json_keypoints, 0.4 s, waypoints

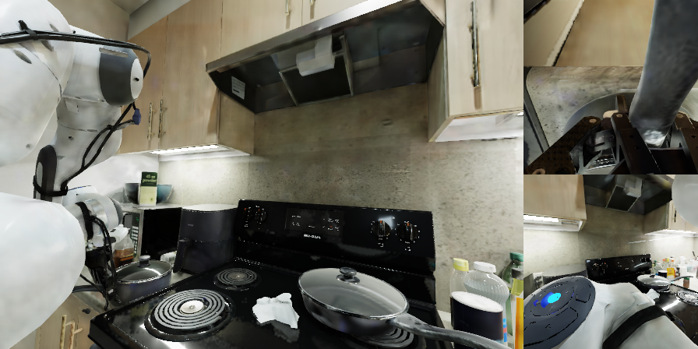R 440 397 -13, 30 -5 -95, 17 99 0, 30. Camera -25 -296 326, 92 37 8, 37 -93 3
{"arm": {"points": [403.8, 403.8, 101.4, 435.9, 372.8, -12.7, 444.5, 422.1, -12.7]}}

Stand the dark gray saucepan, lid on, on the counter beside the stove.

{"arm": {"points": [401.8, 402.0, 97.3, 431.6, 358.5, -16.8, 444.5, 432.6, -16.9]}}
